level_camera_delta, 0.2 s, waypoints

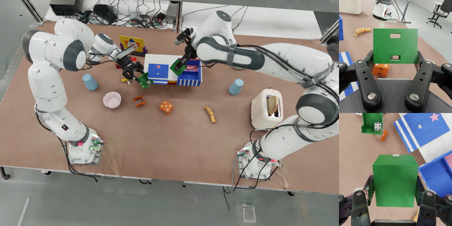R 68 829 639, -43 90 1, 51 23 83, 54. L -150 968 652, 74 24 -62, -57 -27 -78, 60. Camera 1190, 2 92 40, 100 -2 0

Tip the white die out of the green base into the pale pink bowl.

R500500500500500500460 L465504502506501510460
